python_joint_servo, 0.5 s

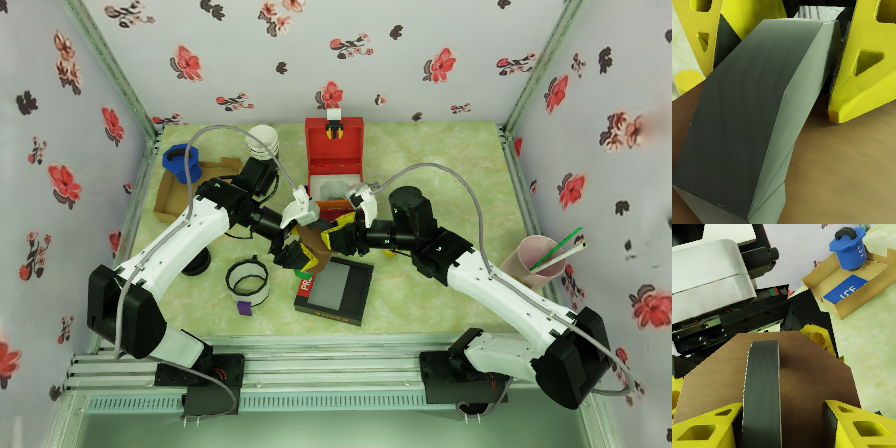R joints 39 66 49 -6 -32 18, 226 -2 276, 26 91 -32, 78 -39 -49, 37. L joints -29 86 74 -59 55 41, 206 33 236, -23 -80 -55, -93 1 37, 78. Camera -158 -15 985, 49 0 -87, -1 -100 -1
right.servo_j([0.677, 1.151, 0.862, -0.097, -0.567, 0.317])
right.gripper.move(0.037)
left.servo_j([-0.502, 1.505, 1.293, -1.022, 0.951, 0.713])
left.gripper.move(0.078)

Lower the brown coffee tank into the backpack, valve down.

right.servo_j([0.684, 1.150, 0.862, -0.037, -0.564, 0.334])
right.gripper.move(0.036)
left.gripper.move(0.036)
